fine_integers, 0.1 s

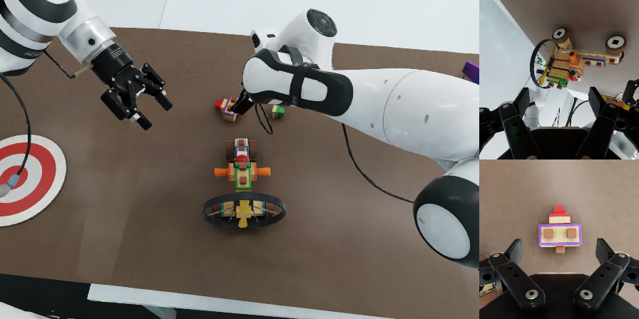R 620 80 73, 12 48 -87, 97 -24 0, 86. L 436 224 220, -45 -68 -58, 89 -28 -36, 80. Camera -7 8 859, 49 6 -87, 10 -99 -1
62001,7951,7284,-21718,-17089,-5813,8645,43635,22443,21991,19463,17155,-12919,8026

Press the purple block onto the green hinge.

62125,8531,6860,-21297,-17172,-5967,8669,43642,22443,21973,19470,17148,-12887,8003
